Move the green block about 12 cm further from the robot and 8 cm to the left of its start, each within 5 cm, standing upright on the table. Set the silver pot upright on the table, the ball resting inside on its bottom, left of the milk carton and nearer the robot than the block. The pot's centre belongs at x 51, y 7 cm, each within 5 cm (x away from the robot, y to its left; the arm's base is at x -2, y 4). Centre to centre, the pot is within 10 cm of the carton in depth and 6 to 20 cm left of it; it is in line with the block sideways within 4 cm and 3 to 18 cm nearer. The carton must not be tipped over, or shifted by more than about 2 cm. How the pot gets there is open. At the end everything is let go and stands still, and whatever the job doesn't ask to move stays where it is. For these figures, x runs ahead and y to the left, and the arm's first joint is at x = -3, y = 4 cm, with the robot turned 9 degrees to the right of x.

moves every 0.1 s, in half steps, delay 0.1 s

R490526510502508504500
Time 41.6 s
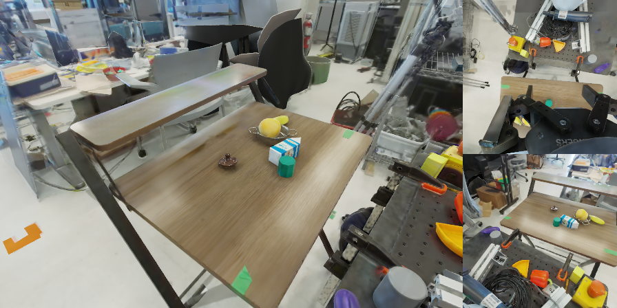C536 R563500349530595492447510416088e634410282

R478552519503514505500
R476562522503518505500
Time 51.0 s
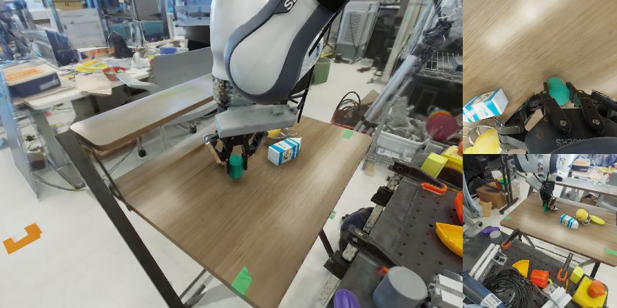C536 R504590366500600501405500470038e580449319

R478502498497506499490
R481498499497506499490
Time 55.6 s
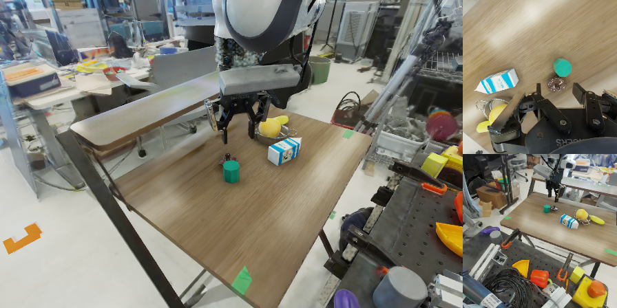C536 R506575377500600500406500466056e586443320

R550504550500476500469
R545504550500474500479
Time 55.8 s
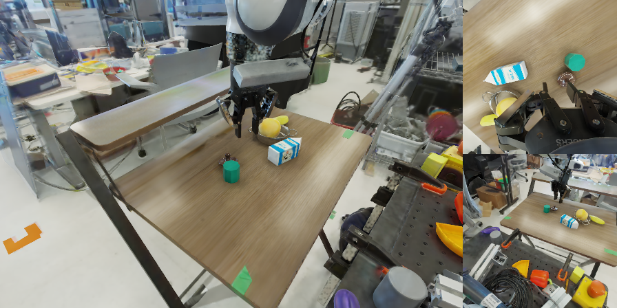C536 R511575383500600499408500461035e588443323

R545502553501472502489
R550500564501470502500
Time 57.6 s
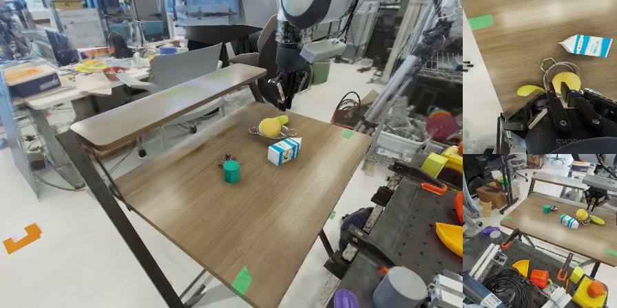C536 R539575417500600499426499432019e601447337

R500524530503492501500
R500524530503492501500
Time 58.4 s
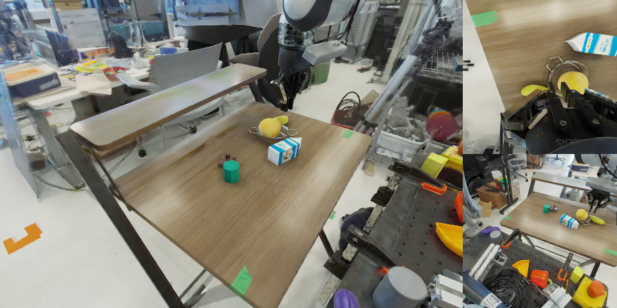C536 R541577420500600499427499432019e601448339

R491516514
R492512511
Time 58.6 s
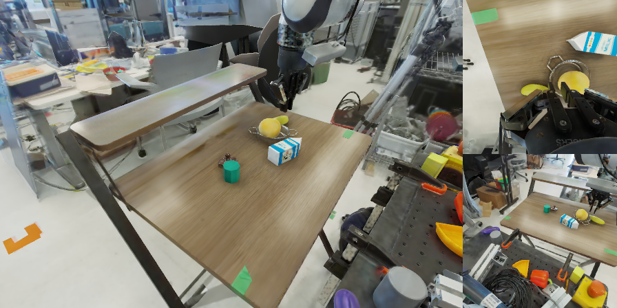C536 R541578420500600499428499431019e601449339

R495508507
R496502505
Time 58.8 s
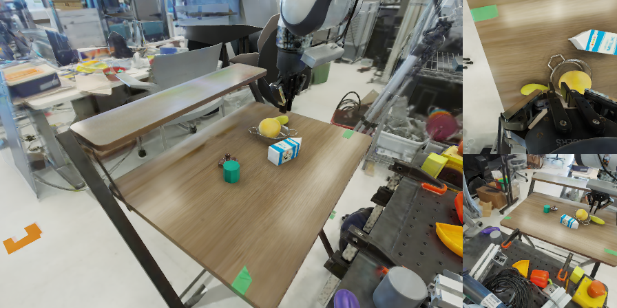C536 R541579421500600499429500430019e601451340

R497498504
R498496501
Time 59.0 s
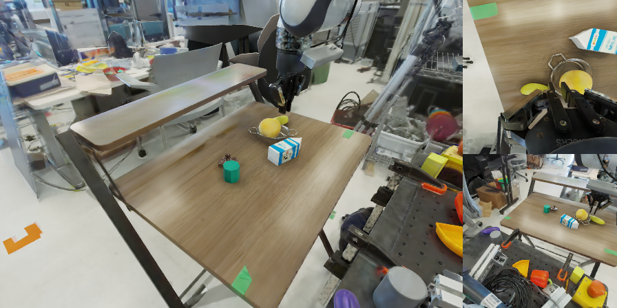C536 R540579421500600499429500430019e600451340

hold
hold
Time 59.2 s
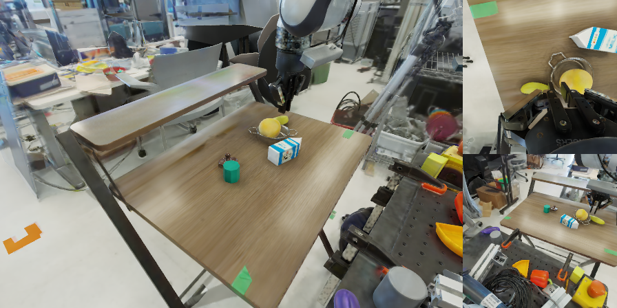C536 R540579422500600500429500430019e600451340

hold
hold
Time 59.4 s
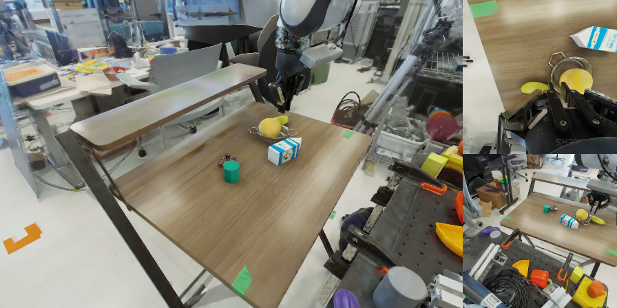C536 R540579422500600500429500430019e600451340

R503500496
R503500496
R503500496
R503500496
R504522495
R505542497
R505544497
R504550500
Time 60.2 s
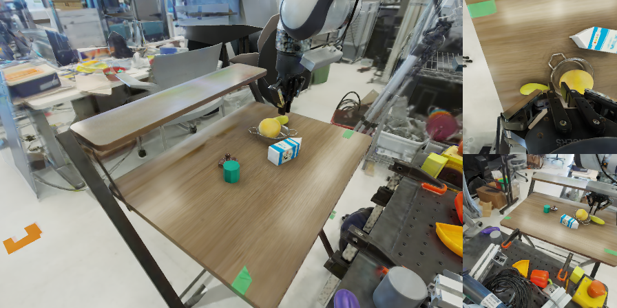C536 R540581421500600500429500430019e600452341

R504548503
R504542507
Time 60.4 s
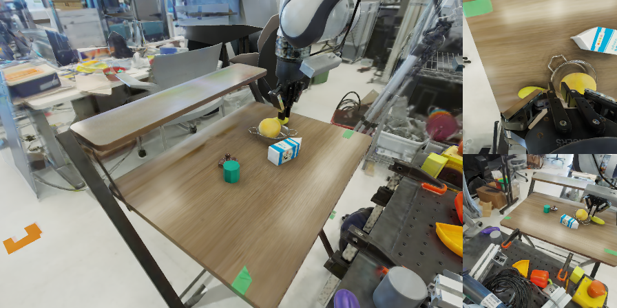C536 R540585421499600500429499430019e600454342

R502536508
R501530511
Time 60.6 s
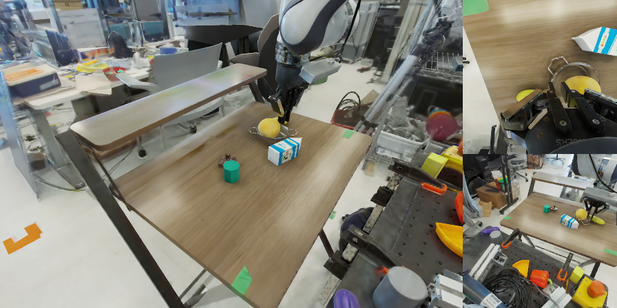C536 R540588420499600499429499430019e599455342

R502526512
R501524515
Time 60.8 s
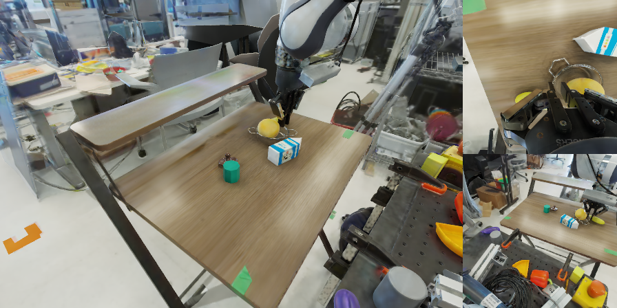C536 R541590420499600499429499429019e599456343

R501524515
R500526516
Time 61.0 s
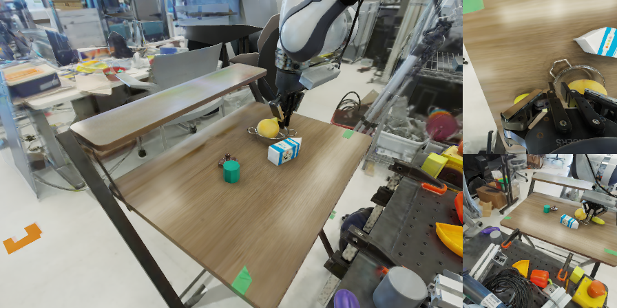C536 R541591419499600499429499429019e599457343

R501524518
R501518518
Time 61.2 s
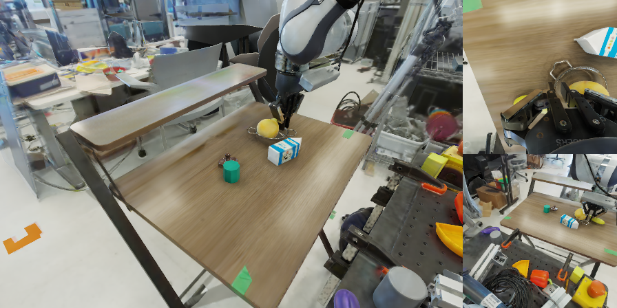C536 R541592419499600499429499429019e599457343

R501512518
R501508518
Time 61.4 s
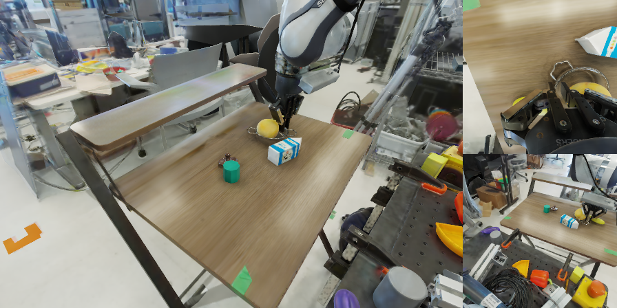C536 R541593419499600499429499429019e599458343

R501506518
R501504518
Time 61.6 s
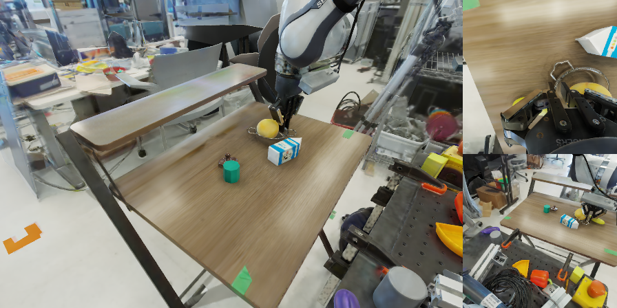C536 R541593419499600499429499429019e599458344

R501506515
R500506509
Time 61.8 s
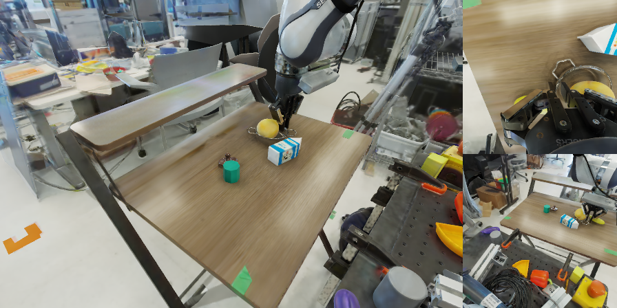C536 R541594421499600500429499430019e599459344

R499504503
hold
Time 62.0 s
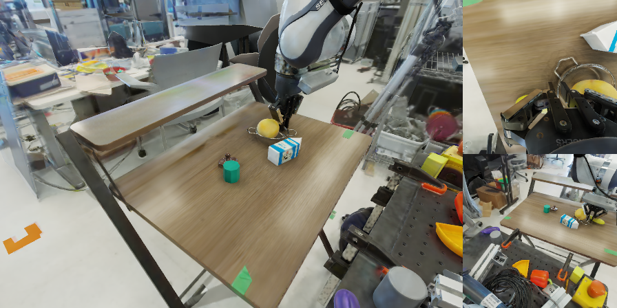C536 R541594422499600500429500430019e598460344

hold
R501496497
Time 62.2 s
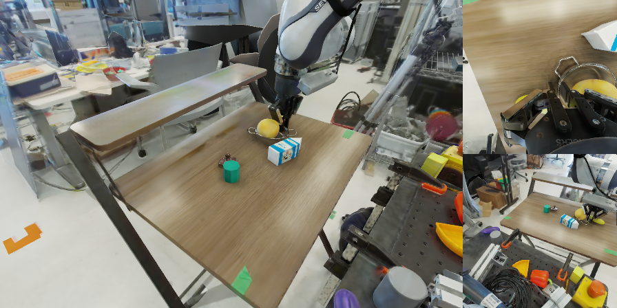C536 R541594422499600500429500430019e598460344

R501496497
R501496497
R503498496
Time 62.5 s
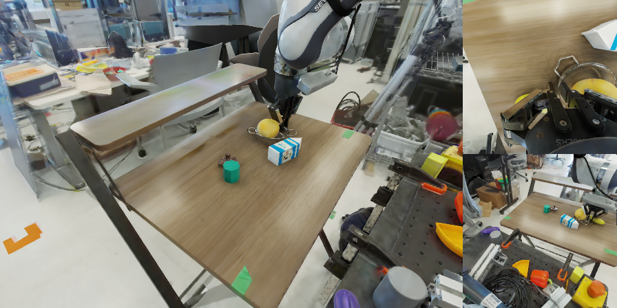C536 R540594422499600501429500430019e598460344

R503498496
R503498496
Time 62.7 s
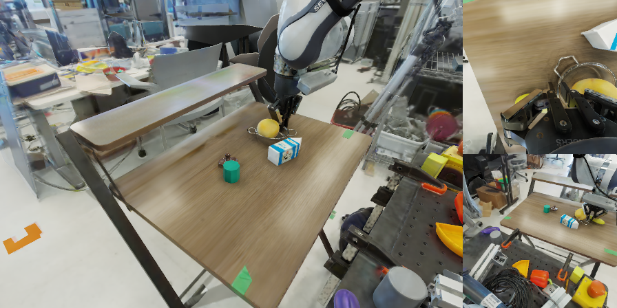C536 R540594422499600501429500429019e598460344

R503498496
R501498497
hold
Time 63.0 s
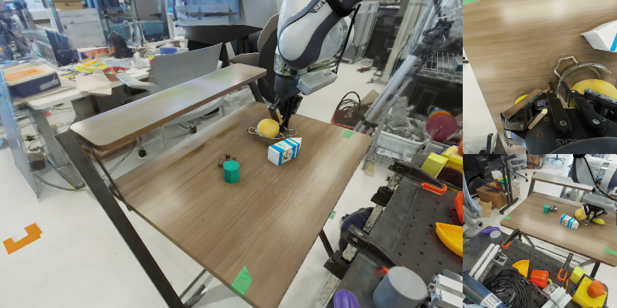C536 R541594422500600500429500430019e598460344

hold
hold
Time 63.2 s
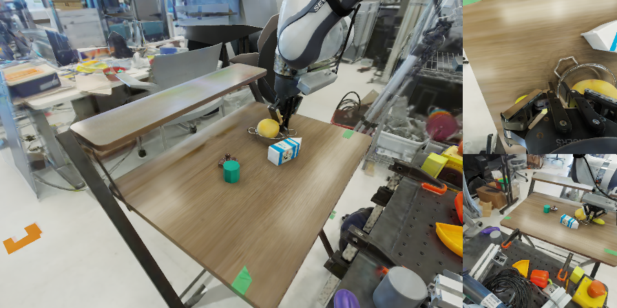C536 R541594422500600500429500430019e598460344

R502498499500500500481
R502498499500500500481
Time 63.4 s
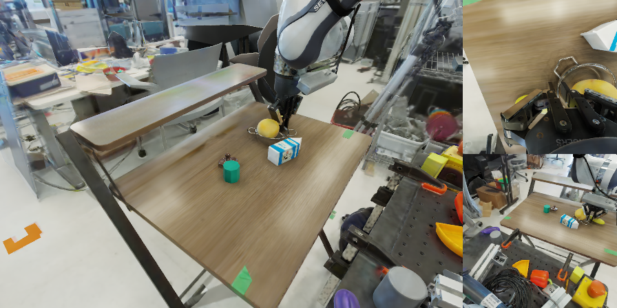C536 R541594422500600500429500430017e598460344

R502498499500500500485
R501498497499500498492
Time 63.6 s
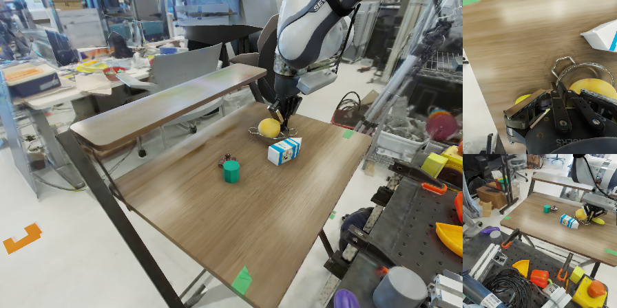C536 R541594422500600500429500430009e598460344

R501498497499500498492
R501498497500500500492
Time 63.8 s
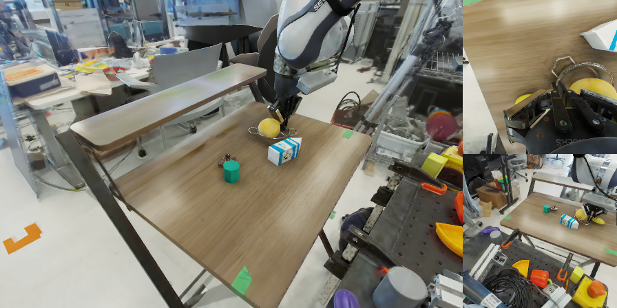C536 R541594422500600500429500430009e598460344

hold
hold
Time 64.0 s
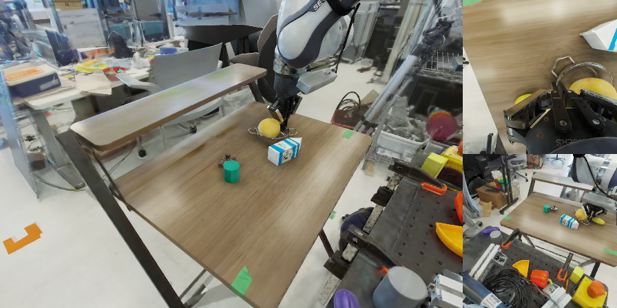C536 R540594422500600500429500430008e598460344

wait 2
R502462499
R502424499
R500388479
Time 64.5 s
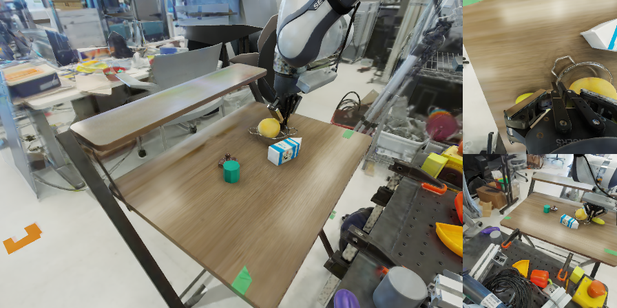C536 R540592422500600500429500430008e598459344

R500366457
R498394424
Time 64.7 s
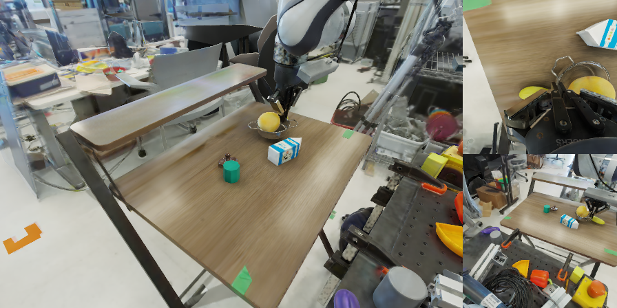C536 R540585423500600501429501430007e599455342

R496432400
R495468382
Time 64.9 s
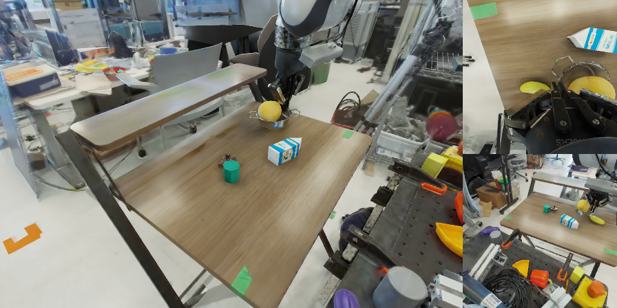C536 R539576419501600501429501430007e600448338

R499490405
R495496412
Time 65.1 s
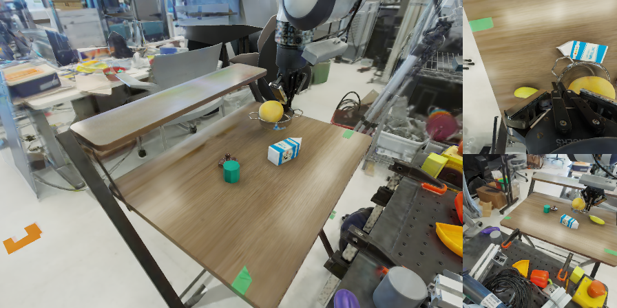C536 R539574411502600500429501430007e600443334

R490496414
R488494406501500506493
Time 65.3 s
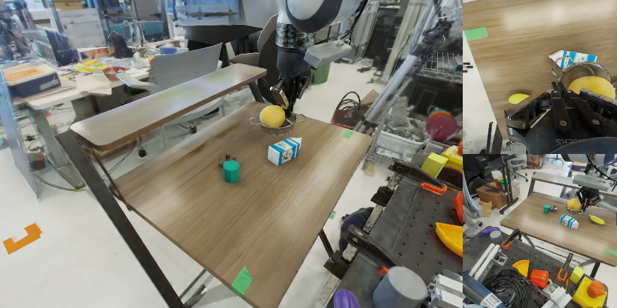C536 R539575405503600499429501430007e600441332

R486492423501500506493
R485488422503498505493
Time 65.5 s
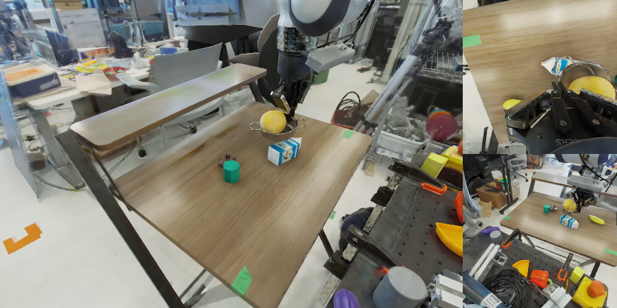C536 R539575398503600498429501430007e600439329

R485488417504498507493
R485490408504500507493
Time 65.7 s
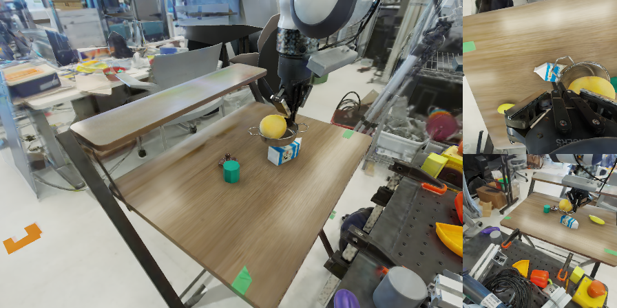C536 R538575393503600498429501430007e600436327

R487490425504500507493
R486488423504500507493
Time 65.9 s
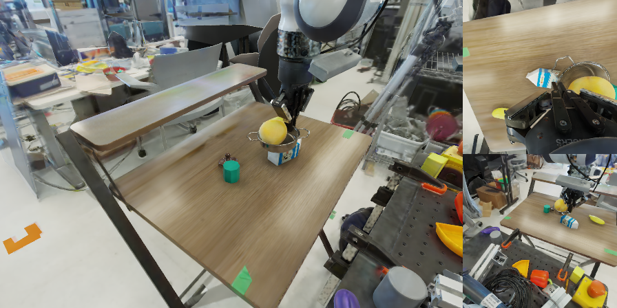C536 R537575385503600498429501430007e600434324

R487488421504498507493
R484488411504498507493
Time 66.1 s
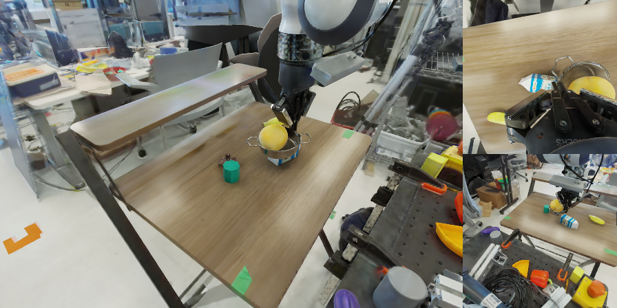C536 R536575381503600498428501430007e600433322

R486488428504498507493
R485500426506498506493
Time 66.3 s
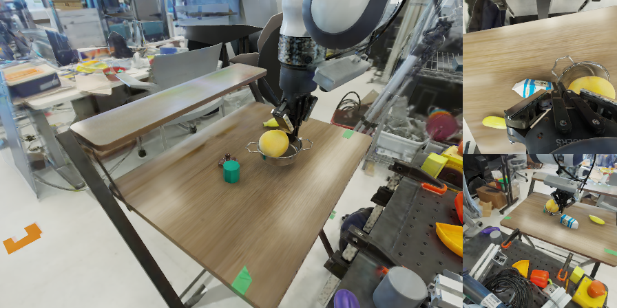C536 R536575374503600498429500430007e600431320

R485512426506498506493
R484524420504500507493
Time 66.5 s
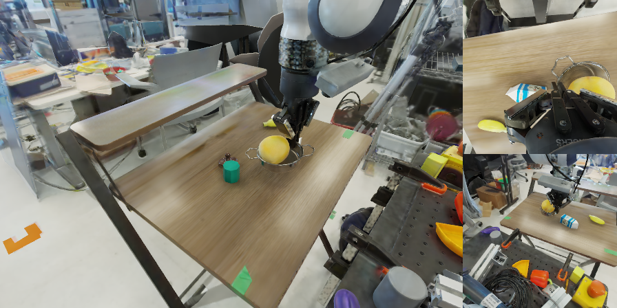C536 R535576369503600498429501430007e600430318

R486544440503500505493
R487552464503498505493
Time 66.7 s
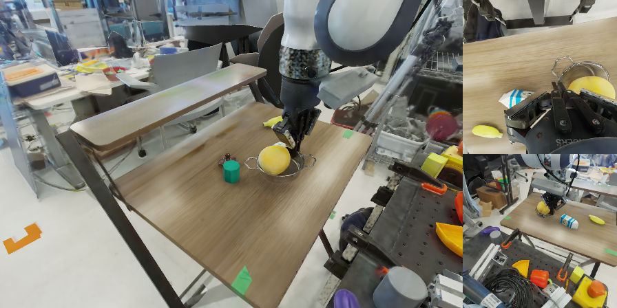C536 R535578363503600498429501430007e599430316

R488558486504498507493
R487558500504498507493
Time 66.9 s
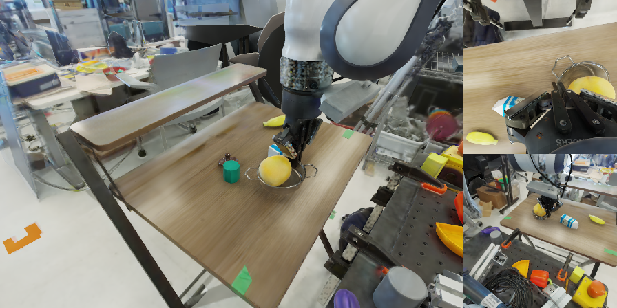C536 R535581359503600498429501430007e598430316

R487554505504500507493
R485542506503500505493
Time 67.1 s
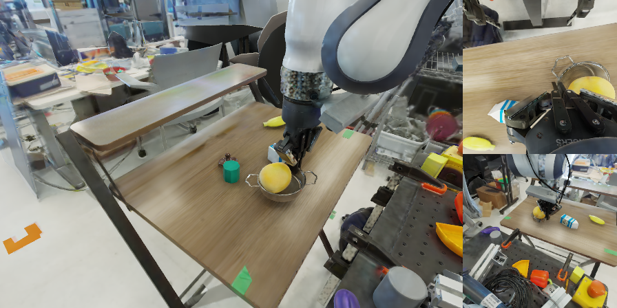C536 R535585359503600498429501430007e596432317

R480534506503498505493
R477528508503498505493
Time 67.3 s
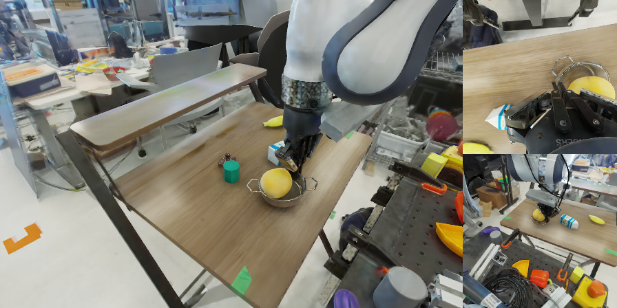C536 R536588358503600498428501430007e595434318

R474526512504498507493
R474526512504498507493
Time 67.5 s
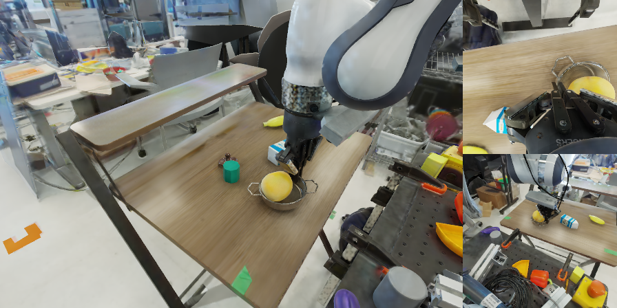C536 R536590358503600498429501430007e594434319

R475526513504498507493
R475526513505500504493
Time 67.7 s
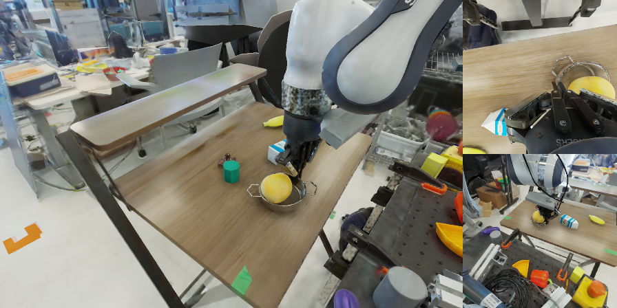C536 R536591358502600498429500430007e594435319

R475522513505500504493
R474520512503500505493
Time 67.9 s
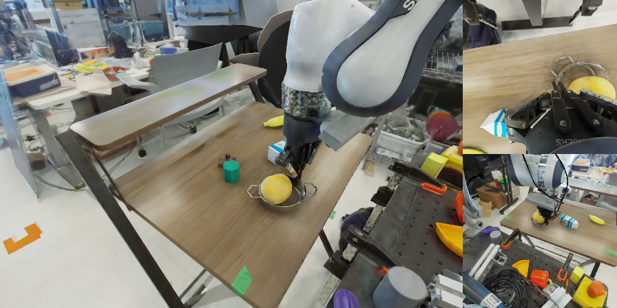C536 R536591358502600498429501430007e593436320

R476520511503498505493
R476520511503498505493
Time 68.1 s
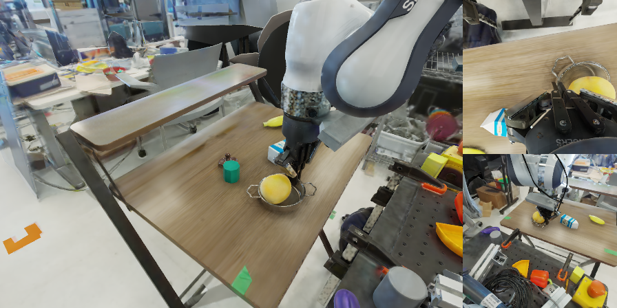C536 R536591358502600499429501430007e593436319

R476520511503498505493
R476520511503498505493
R481518508
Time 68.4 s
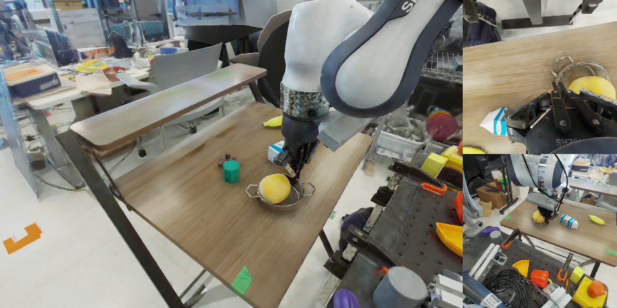C536 R535592358502600499429501430007e593436320

R487518505
R492516502
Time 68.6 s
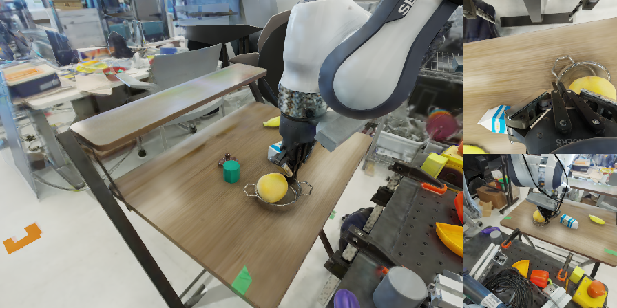C536 R534592359501600500429500430007e592437320

R494514501
R497514499
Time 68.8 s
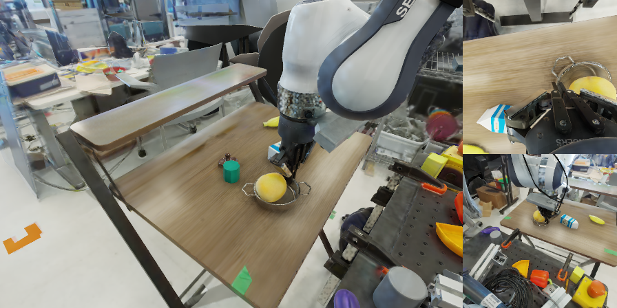C536 R534592359500600500429500429007e592437320

R497512499
R497512499
R497512499
R497512499
R497512499
R497512499
R497512499
R499512498
R499512498
R499512498
R499512498500500500514
